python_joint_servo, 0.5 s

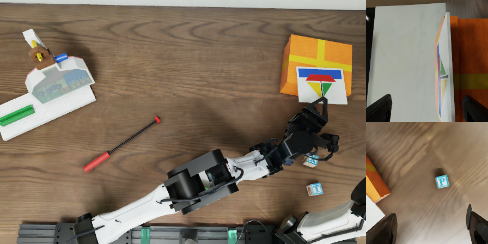R joints -43 104 101 -60 0 0, 328 -550 233, 33 -31 -89, -67 -74 1, 60. L joints -67 156 110 45 -30 90, 354 -358 106, 80 -60 -2, 0 2 -100, 62. Camera 27 30 892, 33 -1 -95, 1 -100 2
right.servo_j([-0.744, 1.811, 1.765, -1.050, -0.004, 0.003])
right.gripper.move(0.060)
left.servo_j([-1.162, 2.722, 1.922, 0.783, -0.524, 1.575])
left.gripper.move(0.062)

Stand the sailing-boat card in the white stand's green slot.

right.servo_j([-0.742, 1.811, 1.767, -1.050, -0.004, 0.003])
left.servo_j([-1.166, 2.757, 1.956, 0.787, -0.549, 1.573])
